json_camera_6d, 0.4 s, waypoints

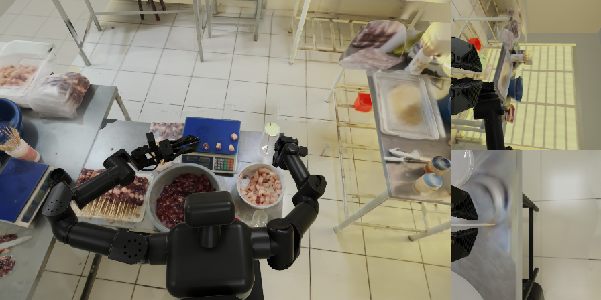R 283 82 1587, -13 48 87, -13 86 -50, 13. L -119 -38 1180, 93 -30 24, 38 78 -50, 13. Camera 1427, -1 -51 -86
{"right": {"position": [0.283, 0.082, 1.587], "rotation": [0.983, 0.175, 0.046, -0.130, 0.859, -0.496], "gripper": 0.013}, "left": {"position": [-0.119, -0.038, 1.180], "rotation": [0.036, -0.555, -0.831, 0.378, 0.777, -0.503], "gripper": 0.013}}

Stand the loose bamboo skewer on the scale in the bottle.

{"right": {"position": [0.283, 0.083, 1.588], "rotation": [0.983, 0.180, 0.046, -0.134, 0.858, -0.497], "gripper": 0.000}, "left": {"position": [-0.119, -0.038, 1.180], "rotation": [0.036, -0.556, -0.831, 0.376, 0.777, -0.504], "gripper": 0.014}}
